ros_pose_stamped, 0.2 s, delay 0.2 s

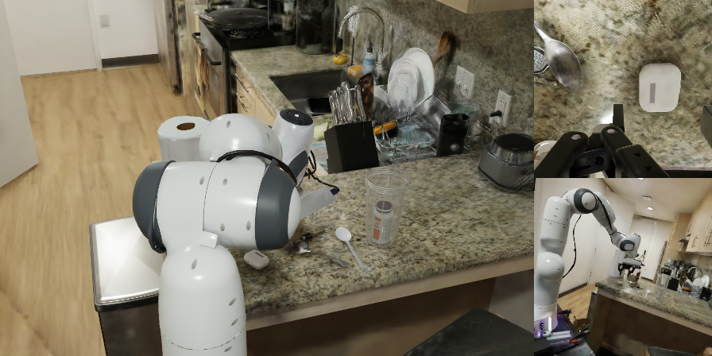R 579 42 96, 15 20 -97, -81 59 0, 62. Camera -545 -202 912, 85 19 -50, 21 -98 0
pose: {position: {x: 0.5791, y: 0.0416, z: 0.0960}, orientation: {x: -0.451, y: 0.883, z: 0.057, w: 0.116}}
gripper: {position: 0.0615}

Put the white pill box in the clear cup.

pose: {position: {x: 0.5760, y: 0.0506, z: 0.0883}, orientation: {x: -0.466, y: 0.875, z: 0.058, w: 0.114}}
gripper: {position: 0.0621}
